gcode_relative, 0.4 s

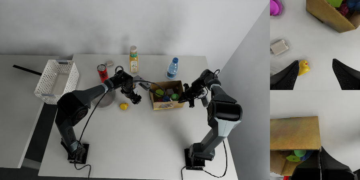R 287 -244 92, -8 43 -90, -99 -12 3, 3. L 283 30 113, 11 -20 -97, -70 -71 7, 72. Camera -167 -8 939, 52 3 -85, 5 -100 -1

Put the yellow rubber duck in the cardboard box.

T1 G91 G1 X2.1 Y-0.4 Z-0.8 A-0.3 B-0.6 C0.0 S0.0
T2 G91 G1 X-5.4 Y31.0 Z-5.6 A1.3 B-0.9 C-6.1 S72.4
